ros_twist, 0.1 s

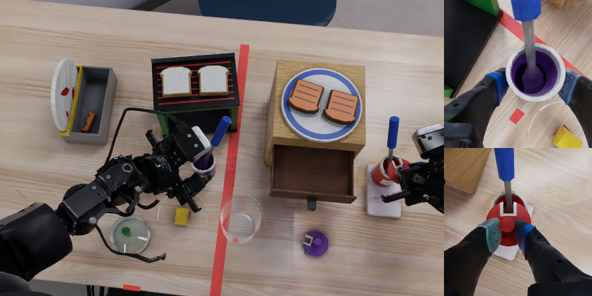R 339 -296 110, 52 23 -82, 40 -92 0, 12. L 319 59 70, 45 -54 -71, -77 -64 0, 45. Camera 54 -10 899, 34 4 -94, 12 -99 0

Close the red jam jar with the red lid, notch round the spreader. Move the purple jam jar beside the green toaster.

right_twist: {linear: {x: 0.000, y: 0.000, z: 0.000}, angular: {x: 0.00, y: 0.00, z: 0.00}}
right_gripper: {position: 0.000}
left_twist: {linear: {x: 0.008, y: -0.010, z: -0.020}, angular: {x: 0.00, y: 0.00, z: 0.00}}
left_gripper: {position: 0.000}
